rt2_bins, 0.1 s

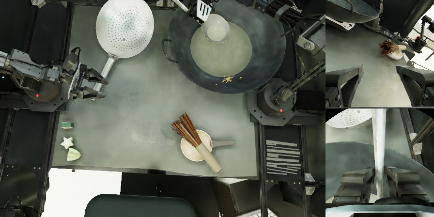R 288 -92 174, 10 57 -81, 99 -17 1, 12. L -29 194 156, -11 -97 -21, -88 0 47, 54. Camera -284 -27 1012, 22 1 -98, 6 -100 1

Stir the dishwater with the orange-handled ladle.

0 126 116 129 128 128 129 216 128 128 128 128 128 128 0
